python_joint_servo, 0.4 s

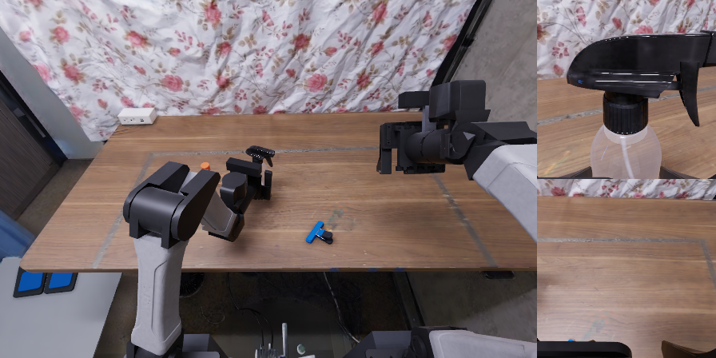R joints 1 73 72 -41 1 0, 341 -247 234, 75 0 -66, 0 -100 1, 72. L joints -19 123 49 68 0 0, 495 75 44, 94 -33 -12, -33 -94 0, 73. Camera -66 37 637, 69 1 -73, -1 -100 -2
right.servo_j([0.010, 1.268, 1.262, -0.712, 0.010, -0.001])
right.gripper.move(0.072)
left.servo_j([-0.339, 2.150, 0.849, 1.185, -0.002, 0.003])
left.gripper.move(0.073)

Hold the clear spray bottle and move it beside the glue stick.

left.servo_j([-0.337, 2.161, 0.851, 1.186, 0.003, 0.002])
left.gripper.move(0.074)
